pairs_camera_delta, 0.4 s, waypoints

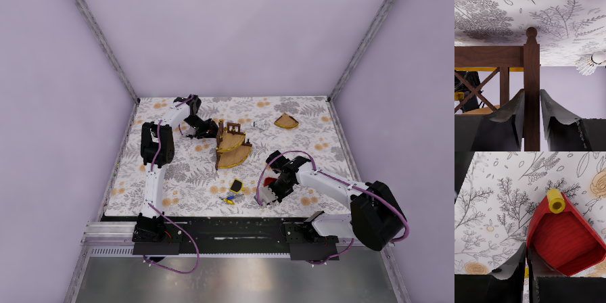R 220 182 845, -18 61 77, -56 -71 43, 4. L -36 -77 951, 64 51 58, 20 -84 51, 18. Camera 858, -2 -51 -86

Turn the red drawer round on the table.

R: position x=+1 y=+13 z=+7 rotation rx=-1.6 ry=-1.1 rz=+0.0 grip=-4 | L: position x=+0 y=+0 z=+0 rotation rx=+0.0 ry=+0.0 rz=+0.0 grip=-18
